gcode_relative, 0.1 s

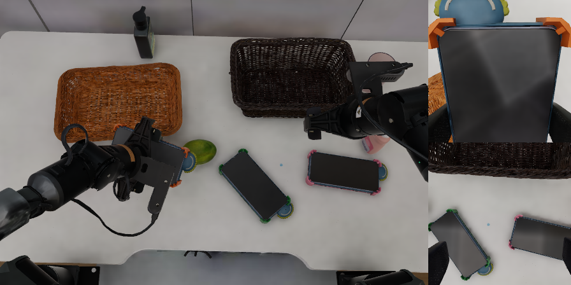R 296 -227 237, 31 13 -94, 12 -99 -9, 99. L 256 129 134, 36 -25 -90, -85 30 -43, 79. Camera 3 1 907, 35 0 -94, 2 -100 1

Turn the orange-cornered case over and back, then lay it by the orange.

T1 G91 G1 X0.0 Y0.0 Z0.0 A0.0 B0.0 C0.0 S99.6
T2 G91 G1 X-8.4 Y7.1 Z-7.3 A1.8 B2.9 C0.1 S38.1
